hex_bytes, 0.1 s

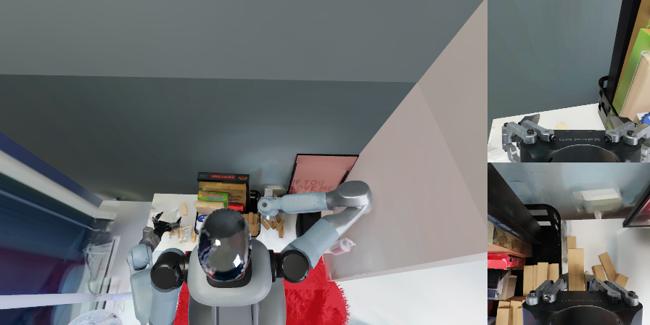R 110 1272 419, 2 97 26, 100 0 -7, 23. L -391 1221 382, 19 57 80, 97 1 -24, 104. Camera 1445, -1 87 50, 100 1 0

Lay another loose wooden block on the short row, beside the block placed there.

7F876E807800800800D87800800800800800800000
